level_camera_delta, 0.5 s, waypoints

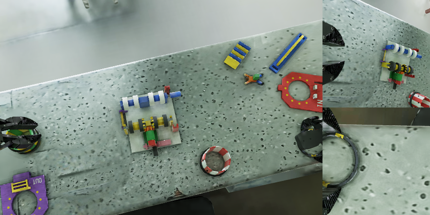R 512 1019 208, 0 100 0, -29 1 96, 95. L -352 806 196, 52 82 23, 41 0 -91, 26. Camera 1018, 0 95 31, 100 0 0

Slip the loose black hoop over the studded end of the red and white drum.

R500461501500500500459 L500500500500500500501
